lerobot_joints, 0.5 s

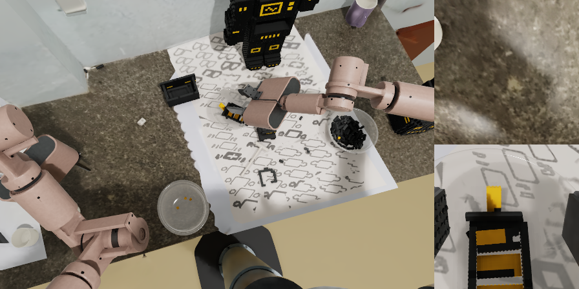R joints -27 68 11 -87 47 48 25, 554 -88 95, 52 48 -71, 70 -71 3, 59. L joints -128 -107 85 -103 25 138 -29, 424 407 122, 0 -2 -100, 66 -75 1, 82. Camera 214 64 833, 29 -7 -96, -25 -97 0
{"right_j1.pos": -26.6, "right_j2.pos": 68.1, "right_j3.pos": 11.4, "right_j4.pos": -86.9, "right_j5.pos": 46.7, "right_j6.pos": 47.9, "right_j7.pos": 24.5, "right_grip.pos": 73, "left_j1.pos": -127.5, "left_j2.pos": -107.5, "left_j3.pos": 84.5, "left_j4.pos": -103.2, "left_j5.pos": 24.5, "left_j6.pos": 138.1, "left_j7.pos": -29.2, "left_grip.pos": 99}

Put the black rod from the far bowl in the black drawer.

{"right_j1.pos": -25.6, "right_j2.pos": 64.8, "right_j3.pos": 7.6, "right_j4.pos": -90.7, "right_j5.pos": 48.6, "right_j6.pos": 48.1, "right_j7.pos": 24.4, "right_grip.pos": 73, "left_j1.pos": -127.5, "left_j2.pos": -107.5, "left_j3.pos": 84.5, "left_j4.pos": -103.2, "left_j5.pos": 24.5, "left_j6.pos": 138.1, "left_j7.pos": -29.2, "left_grip.pos": 99}
